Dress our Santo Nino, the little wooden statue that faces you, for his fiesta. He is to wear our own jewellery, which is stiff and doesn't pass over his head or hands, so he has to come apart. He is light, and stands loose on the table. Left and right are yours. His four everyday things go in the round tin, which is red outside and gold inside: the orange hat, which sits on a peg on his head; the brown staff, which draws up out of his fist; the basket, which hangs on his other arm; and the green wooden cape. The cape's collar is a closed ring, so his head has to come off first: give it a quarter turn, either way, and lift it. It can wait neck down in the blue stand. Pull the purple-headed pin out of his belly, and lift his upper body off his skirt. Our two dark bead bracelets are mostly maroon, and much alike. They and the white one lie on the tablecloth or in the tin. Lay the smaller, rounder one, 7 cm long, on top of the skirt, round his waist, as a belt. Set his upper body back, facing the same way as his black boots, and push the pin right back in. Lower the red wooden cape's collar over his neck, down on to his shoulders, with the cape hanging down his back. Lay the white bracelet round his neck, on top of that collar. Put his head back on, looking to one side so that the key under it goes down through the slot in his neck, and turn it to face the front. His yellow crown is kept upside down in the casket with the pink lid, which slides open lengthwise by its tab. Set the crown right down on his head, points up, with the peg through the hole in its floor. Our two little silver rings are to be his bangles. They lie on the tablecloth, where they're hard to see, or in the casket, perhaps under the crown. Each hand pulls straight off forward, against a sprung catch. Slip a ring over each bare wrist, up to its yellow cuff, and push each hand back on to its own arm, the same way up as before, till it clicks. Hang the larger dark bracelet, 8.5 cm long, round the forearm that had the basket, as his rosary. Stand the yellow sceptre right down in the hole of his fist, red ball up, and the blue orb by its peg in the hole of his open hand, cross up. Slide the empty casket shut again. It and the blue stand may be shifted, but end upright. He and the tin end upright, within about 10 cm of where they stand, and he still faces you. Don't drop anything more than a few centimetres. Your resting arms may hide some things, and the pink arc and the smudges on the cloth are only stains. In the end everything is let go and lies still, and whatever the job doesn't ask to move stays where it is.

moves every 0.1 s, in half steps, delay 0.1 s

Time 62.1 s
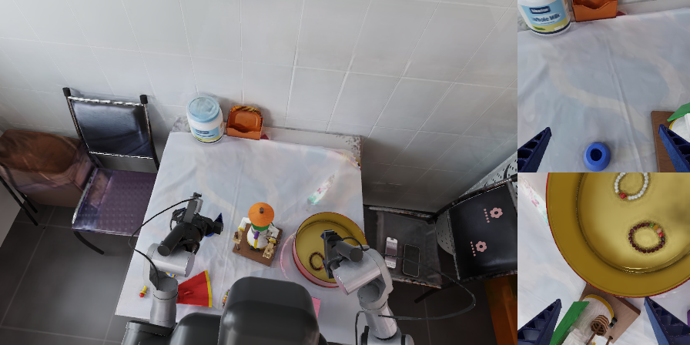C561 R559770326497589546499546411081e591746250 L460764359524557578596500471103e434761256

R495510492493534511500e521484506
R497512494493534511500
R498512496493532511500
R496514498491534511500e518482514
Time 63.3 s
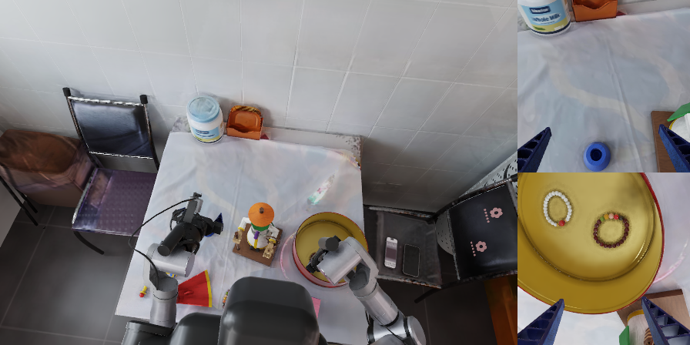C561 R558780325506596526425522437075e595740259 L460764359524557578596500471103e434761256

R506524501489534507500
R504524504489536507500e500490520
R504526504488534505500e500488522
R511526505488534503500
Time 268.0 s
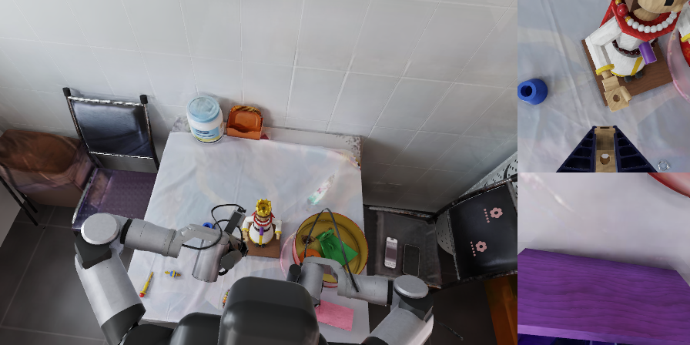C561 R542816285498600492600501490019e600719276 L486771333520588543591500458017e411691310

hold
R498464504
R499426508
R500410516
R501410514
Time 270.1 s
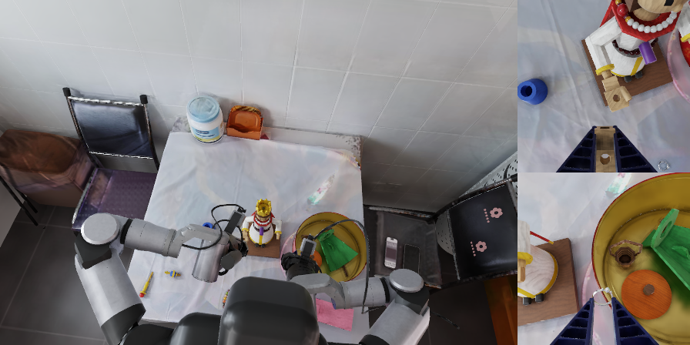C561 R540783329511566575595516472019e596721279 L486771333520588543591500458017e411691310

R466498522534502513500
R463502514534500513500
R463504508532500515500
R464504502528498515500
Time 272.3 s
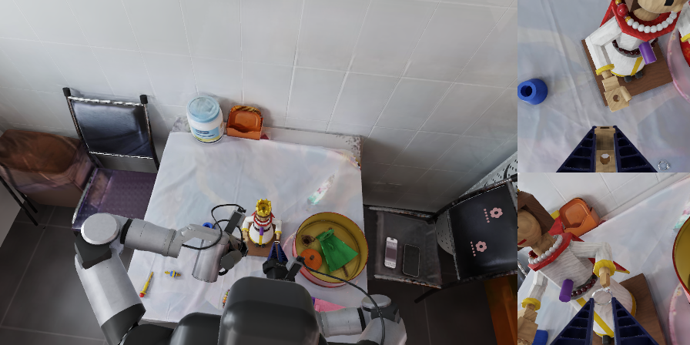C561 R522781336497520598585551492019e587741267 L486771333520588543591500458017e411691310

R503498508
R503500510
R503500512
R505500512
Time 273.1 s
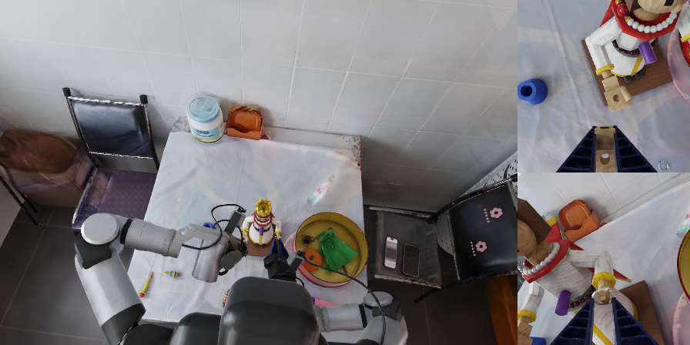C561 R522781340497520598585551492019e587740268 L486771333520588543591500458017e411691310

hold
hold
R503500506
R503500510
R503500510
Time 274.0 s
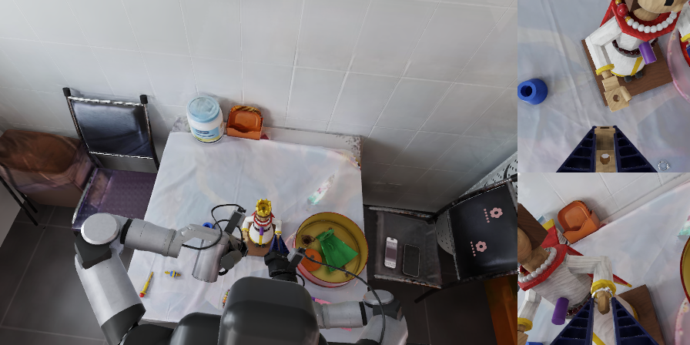C561 R523781343497520598585551492019e587739269 L486771333520588543591500458017e411691310

R502500502502500500508
hold
hold
hold
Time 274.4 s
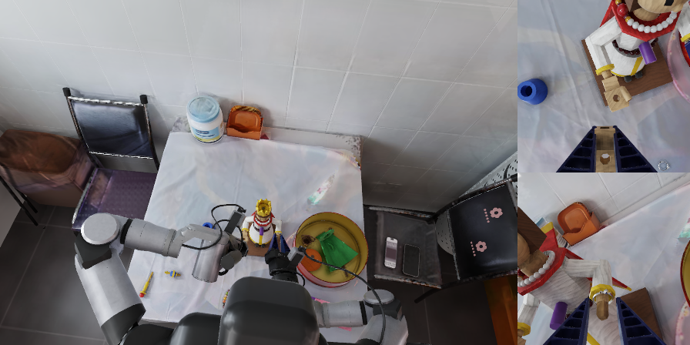C561 R523781343497520598585551492027e587739269 L486771333520588543591500458017e411691310

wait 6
R499500486500500500505
R497500472500500500505
R497500468500498498500
R497496472502498496500
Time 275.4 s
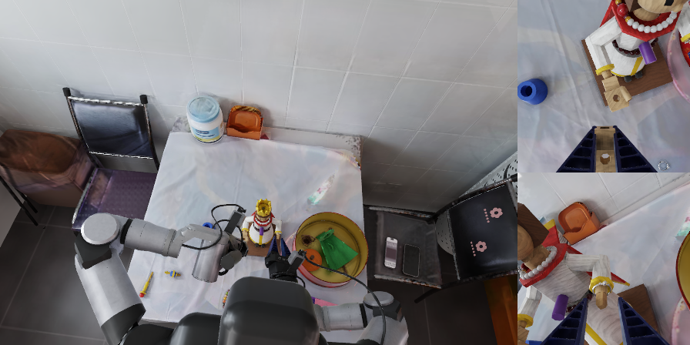C561 R523781339496519598586551493031e588739268 L486771333520588543591500458017e411691310

R500482484511490487500
R501470492518482478500
R504466500522480476500
R500466502522480476500
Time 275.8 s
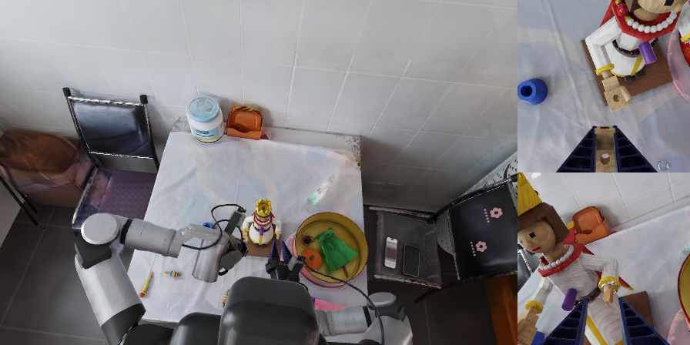C561 R523775336488509599592540508031e591737267 L486771333520588543591500458017e411691310

R502468504521480474500e531478493
R504468504521480474500e535476486
R509470505519482474500
R507470505519482474500
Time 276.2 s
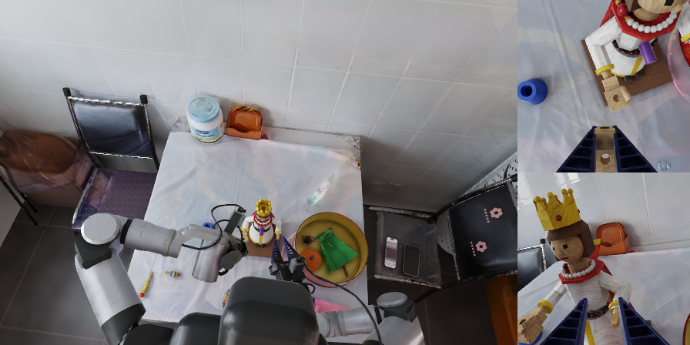C561 R523769337473497596595519527031e597732267 L486771333520588543591500458017e411691310

R505472506522480476500
R507474507522480476500e531472487
R509478509521480474500e530472481
R511480511521482474500
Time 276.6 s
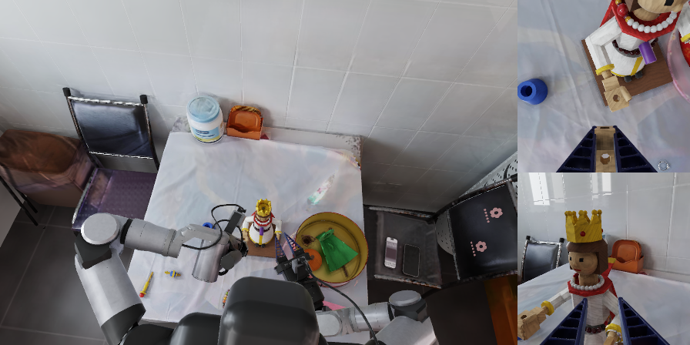C561 R523763338457489590590496543031e603725267 L486771333520588543591500458017e411691310

R509482511521482474500
R509484511521482474500
R511488511521482474507e517474492
R509490513521480474507e517478490
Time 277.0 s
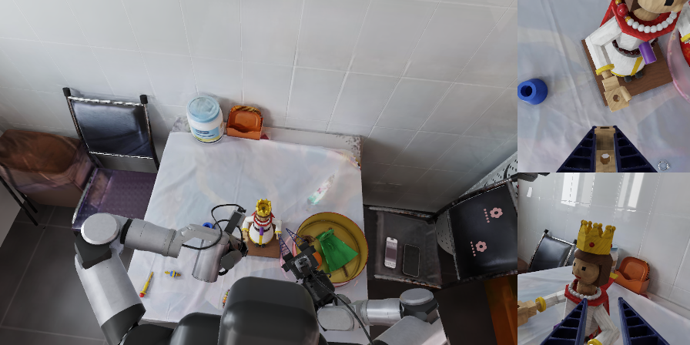C561 R524759339442485580580472553034e607719267 L486771333520588543591500458017e412691310

R514494515518484478500 L530500501502492500490
R512496515516488482500 L558500500504482498490
R507498511514488482500 L573496502506480497490
R509500509514488482500 L571498505506480499490
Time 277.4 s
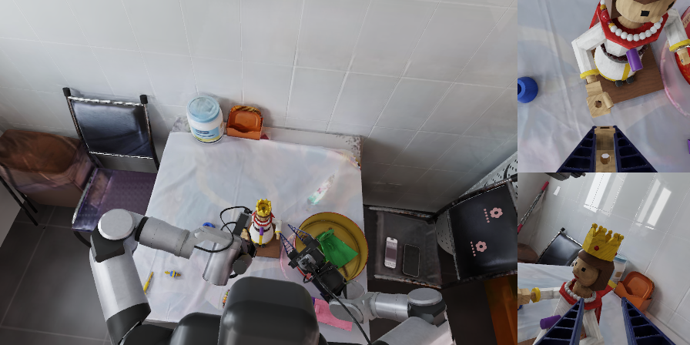C561 R525759341431485571569455557038e608715266 L495771332515588546595500468017e423694314

R509500511516488482500e504492500 L573500504506480499490
R509502511516488482500e502496498 L571502503504478498490e594528510
R511502513514488482500 L565516503504480498490e587530501
R509504513514488482500 L561530506506480499490
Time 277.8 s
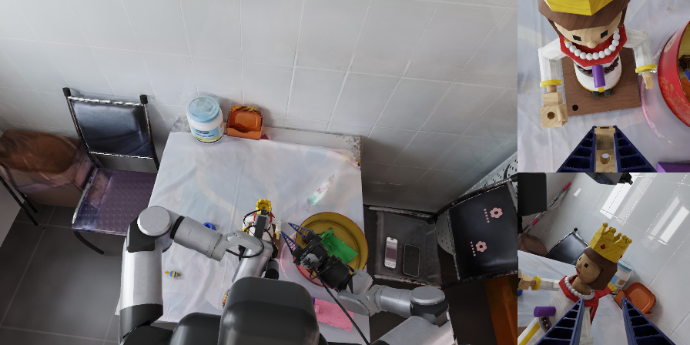C561 R527759342423487562556441558038e608713268 L510773332510586550598499482017e443700317

R509502513514488482500 L555536504504482502490
R507506511518484480500 L549538509504484500490
R507508511522482476500e493498513 L544542515504484500490
R509514511521482474500e491502513 L526528517502490500490
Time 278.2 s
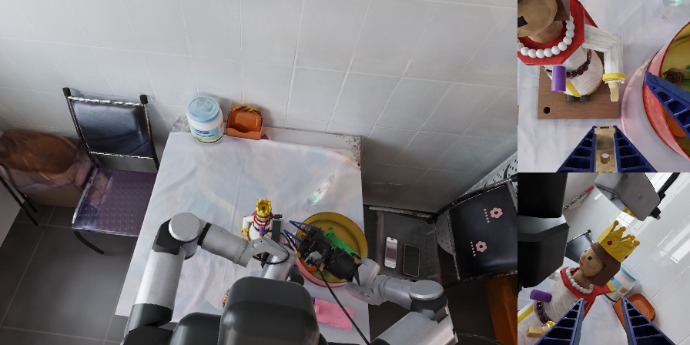C561 R528761343414492550539426555038e607711271 L521781333503585553600500494017e456705315

R509512513522482476500 L510510523e514490499
R505514514524480475500 L502502518e504482502
R505516512524480475500 L499498508
R507518511522480476500
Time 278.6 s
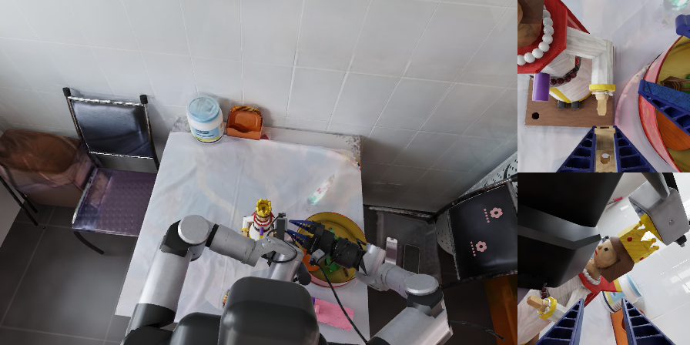C561 R529764345407502537517413546038e605710275 L523783335503585553600500495017e460705314

R507520509522480476500
R505520510521482474500e485506514
R505520510521482474500e487506511
R505516514524482477500
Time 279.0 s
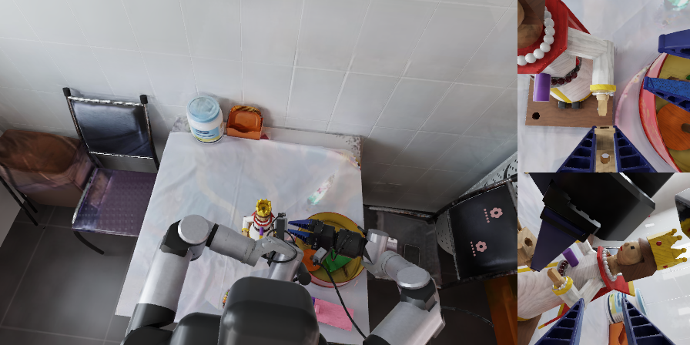C561 R530770346404515524493406533038e601711279 L523782335503584553600500496017e460704314

R503520510524480475500
R503520508520482478500 Le504486502
R503516508516484482500 Le504484502
R503514506512488485500
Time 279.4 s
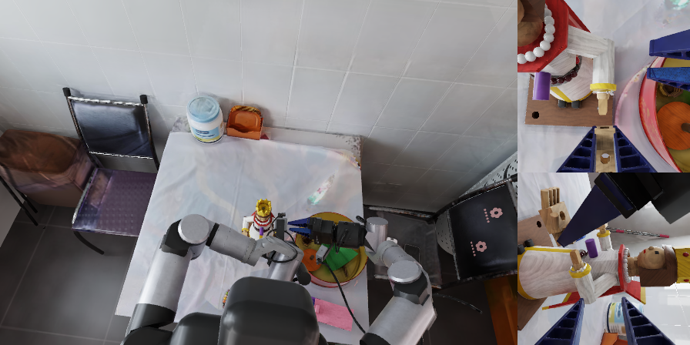C561 R531774347405528514475405517038e597711283 L523782335503585553600500496017e460703314

R501506506507494491500
R500506504507494493500
R500510502509492491500
R500510502511492489500
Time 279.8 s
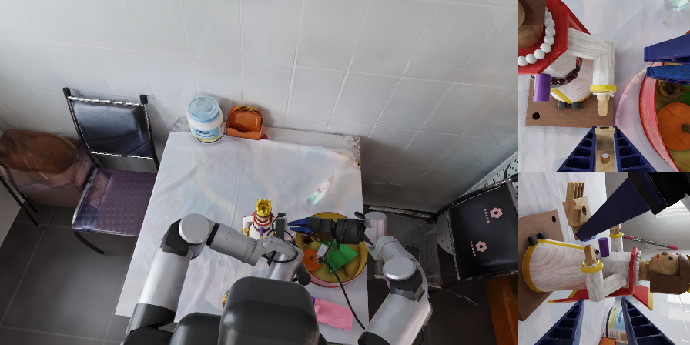C561 R531776347407534511467406510038e595710285 L523782335503584553600500496017e460703314

R500508502511490489500
R498506502507492491500
R498502504504496496500
hold
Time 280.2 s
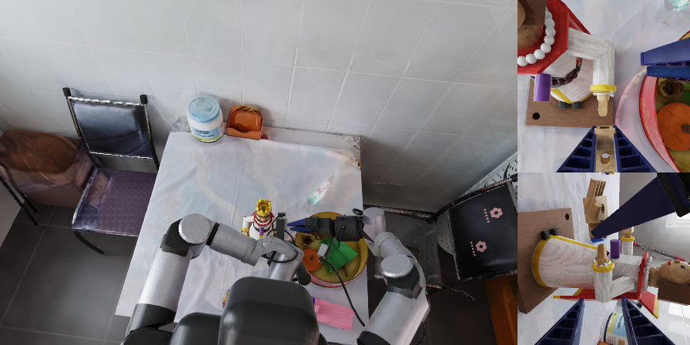C561 R532778348408539508461408504038e594710286 L523782335503584553600500496017e460703314

hold
hold
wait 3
R482506500
R468512499
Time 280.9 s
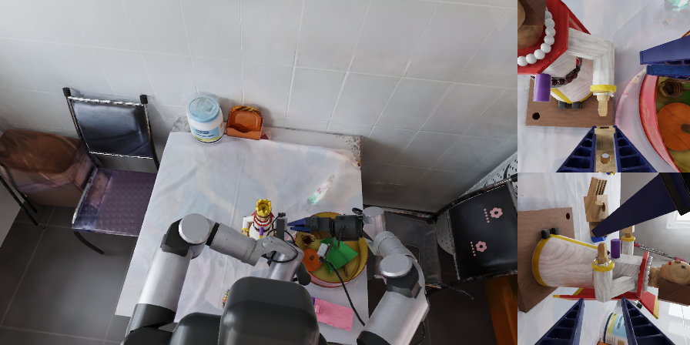C561 R531778348409540508461408503038e593710287 L523782335503584553600500496017e460703314

R472508497
R478504500
R478504502
R476504501
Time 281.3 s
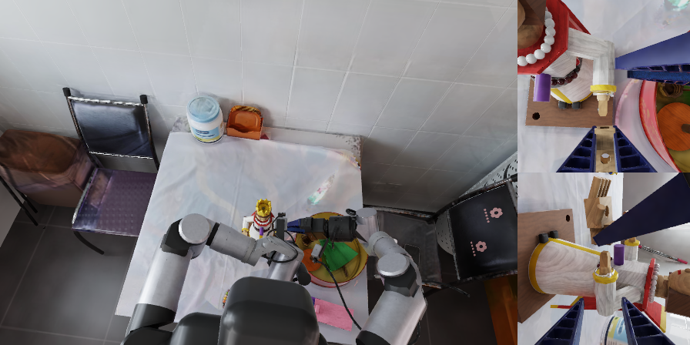C561 R526780348409540508460408503038e592711288 L523782335503584553600500496017e460703314

R484502502
R488502501
R488502501
R486502501
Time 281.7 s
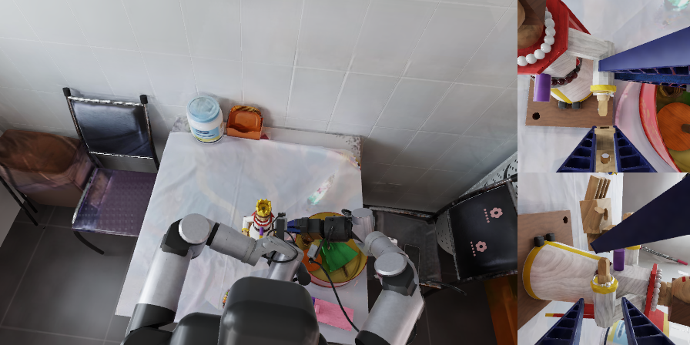C561 R523781348409540508460408503038e591711288 L523782335503584553600500496017e460703314

R486502501
R486502501
R490500501
R496500500500500502462
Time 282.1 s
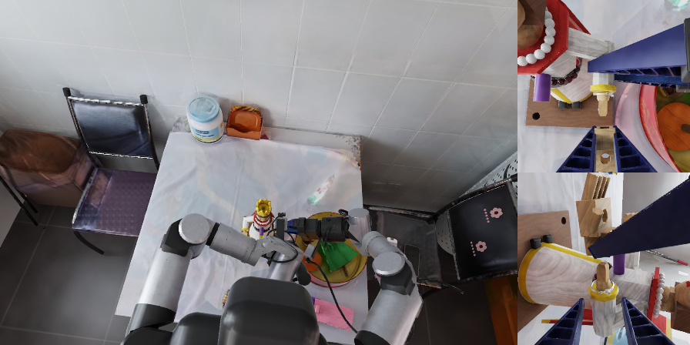C561 R521782348409540508460408503038e590712288 L523782335503584553600500496017e460703314

R498498500500500502462
R500498502500500502477
R500498502500500500479
R500498502500502500479
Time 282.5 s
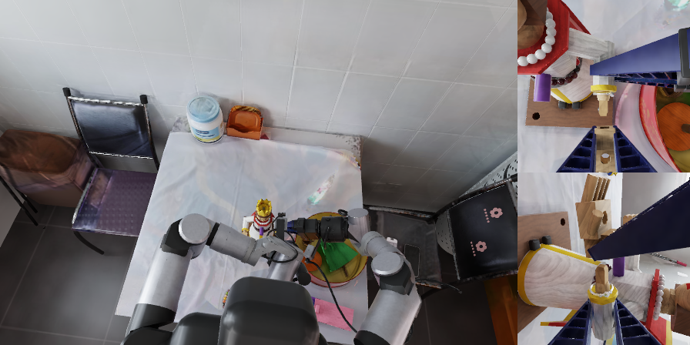C561 R521782348408539507461408503022e590712289 L523782335503584553600500496017e460703314

R498498502500502500479
hold
hold
hold
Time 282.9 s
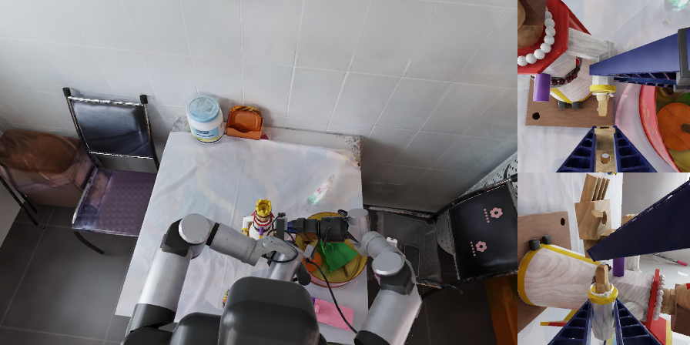C561 R521782348408539508461408503022e590712288 L523782335503584553600500496017e460702314

hold
L499500506502504502490
L496500515502510502490
L498500516502508502490
L499498512
L503498508
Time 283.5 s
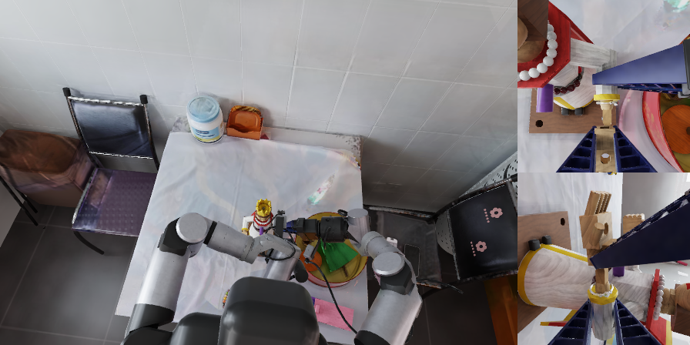C561 R521782348408539508461408503022e590712288 L522783338503584554600501492017e459702315

L503498510
L501498514
L501498514
L499498514
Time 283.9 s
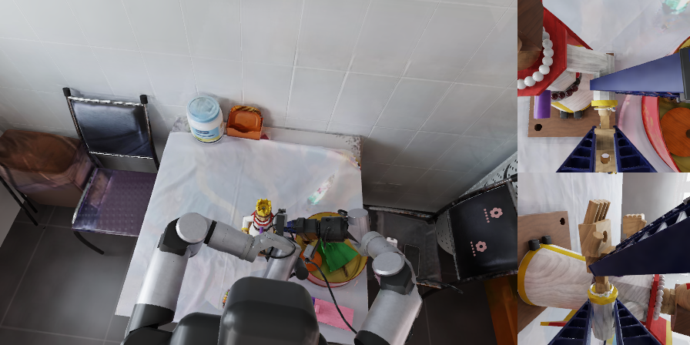C561 R521782348408539508461408503022e590712288 L522783339504584554600501491017e459702315

L499498514
L500498516
L502498516
L499498510
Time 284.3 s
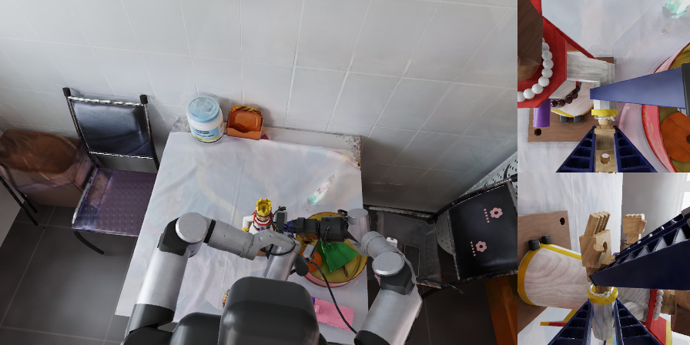C561 R521782348408539508461408503022e590712288 L522783342504584554600501491017e459702315

L498498504
L500498504
L500498504
L498498504
L498498504
L500498504
L500498504
L498498504
L498498504
L500498504
L500498504
L498498504
R500500498498500500515 L498498504500500500515
R500500498498500500515 L500498504500500500515
R500502500500500500512 L500498504500500500512
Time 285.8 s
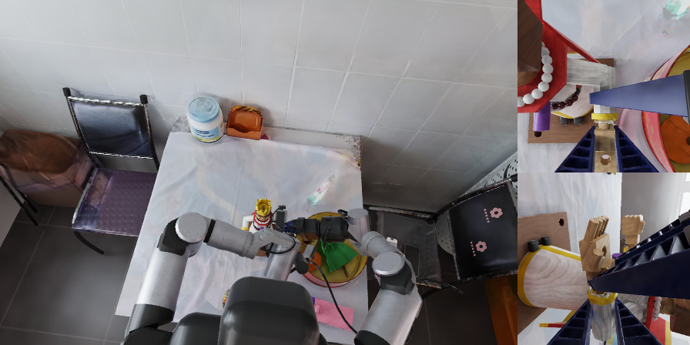C561 R520781348408539507462408503034e590712288 L522783343504584554600501492030e459702315

R502504504
R504504504
R502506504
R502506504
R520498502 L498474484
R536490502 L494450466
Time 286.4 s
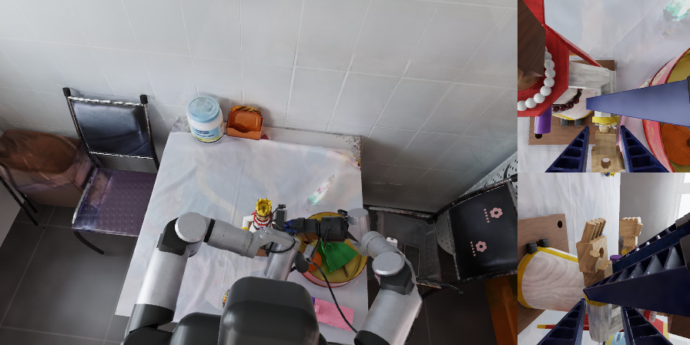C561 R521781347408538506462407503035e591711288 L522781341503584553600501492031e457700315

R545488503500504500500 L476450460488508501506
R540488502498506500500 L458464460476516503506
R528494501498506500500 L468478479484510502500
R522484498491516509500 L467482475482512502500
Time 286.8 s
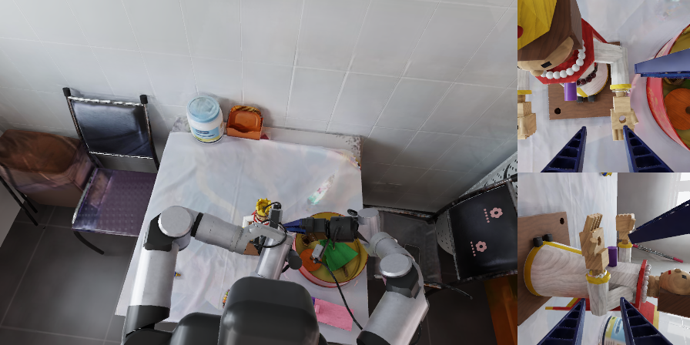C561 R528777347408537509463407505035e595709285 L516773335505590544599501485036e448695317

R524472495486526516500 L450480465472516503500
R527470493484528518500 L444474468470516501500
R519470492482528518500 L450476461470518499500e429502495
R517474492482528518500 L452476463470514497500e431506493
